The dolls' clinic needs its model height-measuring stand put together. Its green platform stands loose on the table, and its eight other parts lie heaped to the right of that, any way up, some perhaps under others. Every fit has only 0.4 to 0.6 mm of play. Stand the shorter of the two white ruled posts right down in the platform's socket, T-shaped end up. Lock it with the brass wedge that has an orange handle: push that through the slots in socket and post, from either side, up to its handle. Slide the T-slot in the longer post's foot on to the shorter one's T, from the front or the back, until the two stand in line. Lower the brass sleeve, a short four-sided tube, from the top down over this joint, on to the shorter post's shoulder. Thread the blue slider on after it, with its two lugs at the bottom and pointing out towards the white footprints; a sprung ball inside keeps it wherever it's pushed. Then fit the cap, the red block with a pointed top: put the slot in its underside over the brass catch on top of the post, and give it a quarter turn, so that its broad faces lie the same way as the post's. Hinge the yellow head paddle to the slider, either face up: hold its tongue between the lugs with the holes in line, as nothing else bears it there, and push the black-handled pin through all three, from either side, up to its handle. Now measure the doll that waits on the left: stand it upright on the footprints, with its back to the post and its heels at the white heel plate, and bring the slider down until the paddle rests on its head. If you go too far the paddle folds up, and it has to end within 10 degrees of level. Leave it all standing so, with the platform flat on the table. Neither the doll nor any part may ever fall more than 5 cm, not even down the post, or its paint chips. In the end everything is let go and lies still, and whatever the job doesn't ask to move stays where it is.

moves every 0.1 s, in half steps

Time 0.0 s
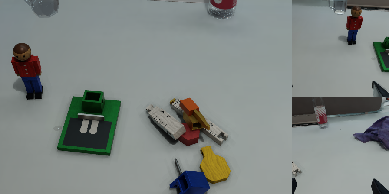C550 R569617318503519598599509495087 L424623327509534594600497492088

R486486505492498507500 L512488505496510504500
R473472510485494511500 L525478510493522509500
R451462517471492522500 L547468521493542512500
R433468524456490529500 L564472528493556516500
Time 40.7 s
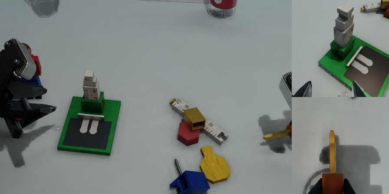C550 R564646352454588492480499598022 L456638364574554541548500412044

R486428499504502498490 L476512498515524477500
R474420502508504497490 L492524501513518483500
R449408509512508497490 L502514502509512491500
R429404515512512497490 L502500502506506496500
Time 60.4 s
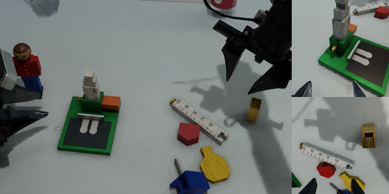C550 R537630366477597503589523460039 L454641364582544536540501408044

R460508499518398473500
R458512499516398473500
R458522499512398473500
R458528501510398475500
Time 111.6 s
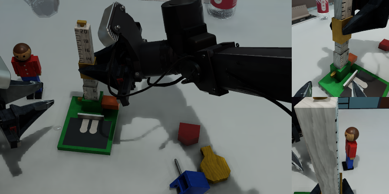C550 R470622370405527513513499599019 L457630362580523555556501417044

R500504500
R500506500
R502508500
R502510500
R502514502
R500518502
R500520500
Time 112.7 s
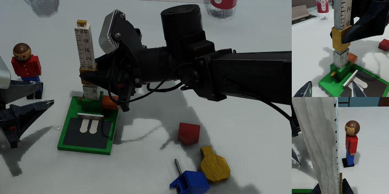C550 R470626370404526513513499599019 L457630362580523555556501417044

R502516502
R502516502
R502512502
R502508500
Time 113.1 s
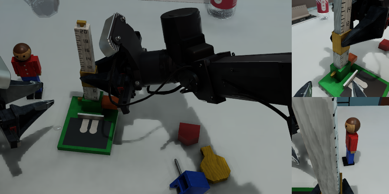C550 R470627370404526513513499599019 L457630362580523555556501417044

R502506502
R502506502
R502506500
R502506502
R502506502
R500504502
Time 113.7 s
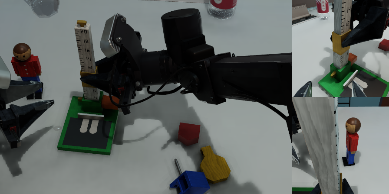C550 R470628370404526512512498599019 L457630362580523555556501417044

R500504502
R500504502
R500504500
R500504500
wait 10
R500498500500500500515
R500494502502500500515
R500492500502500502512
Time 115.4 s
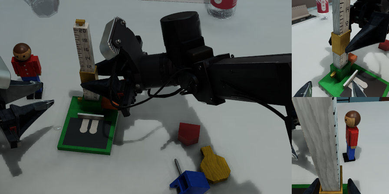C550 R470630370405528513514501599032 L457630362580523555556501417044

R498478502506498506500
R496474504509498507500
R496472504510498507500
R496472504510498507500
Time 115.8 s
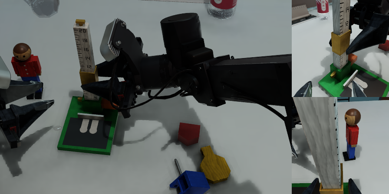C550 R470631370405528513514501599033 L457630362580523555556501417044

R496472504508496505500
R496476502506496506500
R498482500504498504500
R500488500
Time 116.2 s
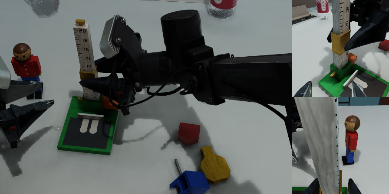C550 R470628370404526513513499599033 L457630362580523555556501417044

R500492500
R500494500
hold
hold
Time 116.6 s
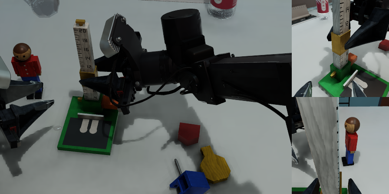C550 R470628370404526513513498599033 L457630362580523555556501417044

hold
hold
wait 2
R518496497500500500512 L513486489496502502500
R536492496500500500512 L525472480492504503500
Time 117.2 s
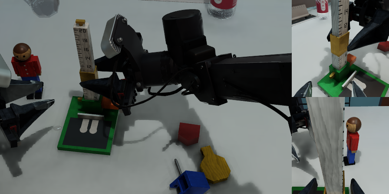C550 R471627369404526512513499599041 L459628361581524554555501417044

R548480493502500500506 L551466459485506509500
R556474494 L568474443477508516500
R559454484500504496500 L589490424474512526500
R565440478498506494500 L595508416470514534500
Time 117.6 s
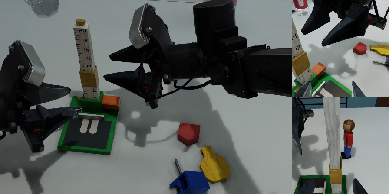C550 R483619368405526516516499599044 L474622350581539543548496412044

R570424467498510494500 L601524413473516540500
R578420463497514492500 L599534415477516544500
R580422461495518490500 L599546423485518545500
R580424461493520488500 L598552429491518545500
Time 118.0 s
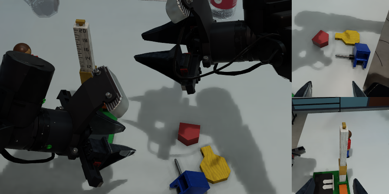C550 R497601360407529524524498597044 L496628333573563526536497407044

R579430457491522487500 L587556444494514538500
R581434455491524485500 L577552459498512532500
R581438451489526483500 L555542478501506522500
R581442449489528483500 L539532487501504516500
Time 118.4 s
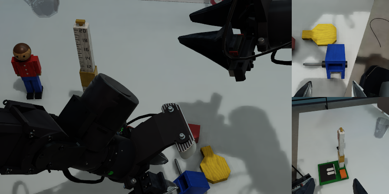C550 R512584351415537537539499592044 L510637325562576519527502404044

R575456451489530481500 L518516497501500508500
R569470457489532479500 L504504500
R543508477487526483500
R520534495489518487500
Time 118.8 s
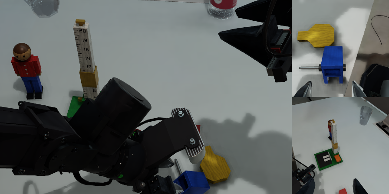C550 R523578344426547549554497584044 L512639325561577519526503404044

R508538505491510493500
R502520504496506496500
R500506504
R500504506
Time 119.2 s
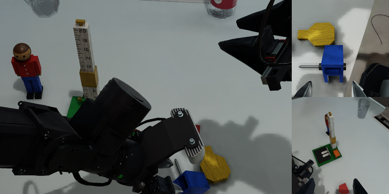C550 R523581344428549550556498583044 L512639325560578519527503404044

R502506506
R502508506
R502506504
R500504504
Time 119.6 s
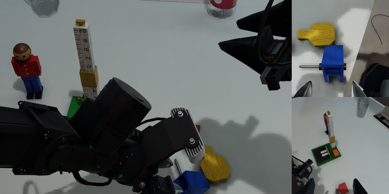C550 R523582345429550550557498582044 L512639325560578520527503404044

hold
hold
hold
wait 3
L512514505500500500505
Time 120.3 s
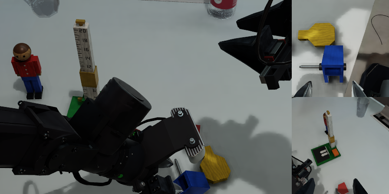C550 R523582345429550550557498582044 L512639325560578520527503404045

L523530509498500500505
L531540510
L531540510
L527528508
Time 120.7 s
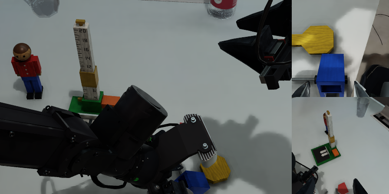C550 R523582345429550550557498582044 L517645327560578519527502404048

L518522507
L510512505
L504506504
L502504502
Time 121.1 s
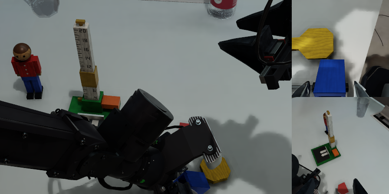C550 R523582345429550550557498582044 L519647327560578519527502404048

L502504502
L502504502
L500504502
hold
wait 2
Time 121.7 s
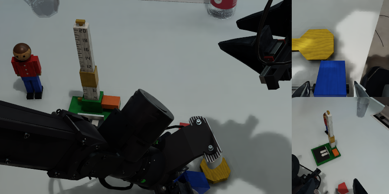C550 R523582345429550550557498582044 L519647328560578519527503404048

L500502500500500500460
L500502500500500500460
L500502500500500500466
L500502500500500500471
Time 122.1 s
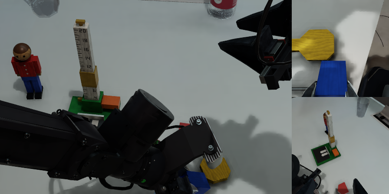C550 R523582345429550550557498582044 L519647328560578519527503404030

L498502500500500500471
L498502498500500500471
L498502498
hold
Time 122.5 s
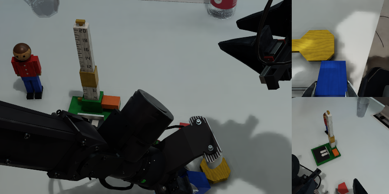C550 R523582345429550550557498582044 L519647328561577519527503404030

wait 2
R496498500486506505495 L498480498
R492494501475512510495 L498460498
R488502501455522515500 L498438502504504500490
R486512501441530520500 L503422508510506495490
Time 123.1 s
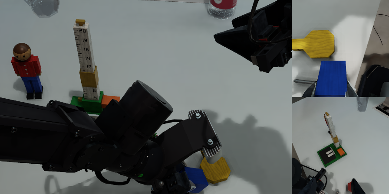C550 R521581346430554547563517575040 L518641327559578519527503404030

R484530501425540523500 L489430515536522498490
R482540501415548524500 L473442522560536500490
R480550501411554524500 L462456529582546505490
R480556499411556522500 L460458535597550506490
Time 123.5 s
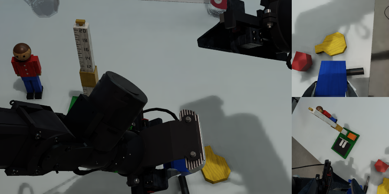C550 R518589348434566535575556535040 L511634329563571532504538408030

R480560499413560518500 L463462541603550511490
R478562501415562514500 L465464542605548515490
R476568502416566507500 L469470544606542521490
R476572502418568505500 L471472546608538525490
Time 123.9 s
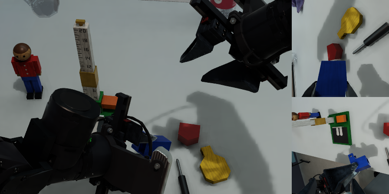C550 R514603349440577521572563471040 L502633335567554551473582449030

R474578502422570501500 L479474547600530526490
R472582502424572497500 L487476549590524524490
R470582502433564494500 L499480544569516520490
R472578500443558494500 L507480540553510515490
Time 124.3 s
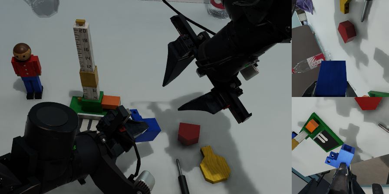C550 R508619349448585507551537422040 L498634343568538563454589496030

R478558501461544492500 L508480526530504506490
R482542501474530494500 L507480514516502499490
R492520503488516497500 L507480508508502495490
R500508502496508498500 L506482506506500496490
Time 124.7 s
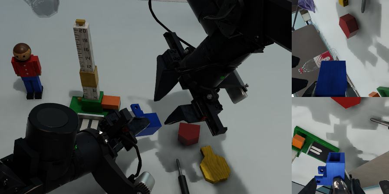C550 R505627349452588502538523410040 L498634345567535565451587503030

L508484503504502496490
L506484506504500496490
L504486504
L502492502
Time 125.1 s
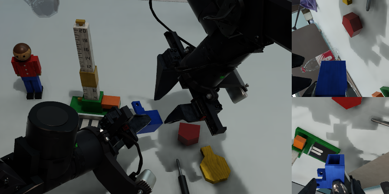C550 R505627349452588503537523410040 L499632345568534565452588504030

L502494502
L502496502
hold
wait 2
R488510499
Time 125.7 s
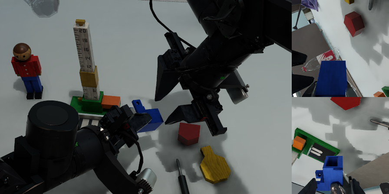C550 R505627349452588503536522410040 L499632346568533565453588505030

R478524499500498502500
R472534500
R474542502
R478536501
